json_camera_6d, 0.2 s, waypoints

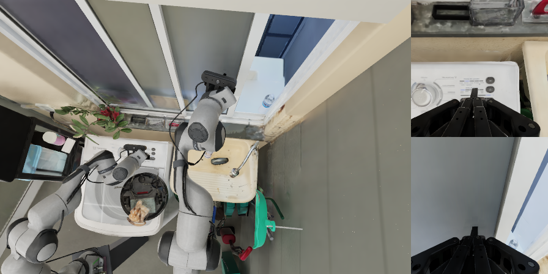R 77 -248 912, 29 -68 67, 94 32 -9, 0. L -393 99 1392, 5 -23 97, 99 10 -3, 0. Camera 1496, 0 -23 -97
{"right": {"position": [0.077, -0.248, 0.912], "rotation": [0.157, -0.658, -0.736, 0.943, 0.322, -0.087], "gripper": 0.000}, "left": {"position": [-0.393, 0.099, 1.392], "rotation": [0.088, -0.969, -0.229, 0.995, 0.097, -0.030], "gripper": 0.000}}

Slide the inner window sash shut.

{"right": {"position": [0.125, -0.285, 0.922], "rotation": [0.129, -0.609, -0.782, 0.950, 0.303, -0.079], "gripper": 0.000}, "left": {"position": [-0.393, 0.099, 1.392], "rotation": [0.088, -0.969, -0.229, 0.995, 0.097, -0.029], "gripper": 0.000}}
